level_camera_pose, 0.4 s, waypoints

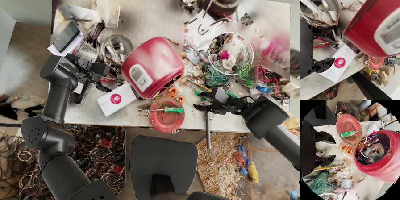R 246 884 146, -53 81 25, 42 0 91, 49. L -200 893 242, 45 88 -16, -32 -1 -95, 69. Camera 975, 0 99 17, 100 0 0
R561721286447581525542500591049 L450723310545588484468499405069

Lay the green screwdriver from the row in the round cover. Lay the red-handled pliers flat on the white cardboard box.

R577727292457584534561500579050 L446725317532594488452505412070
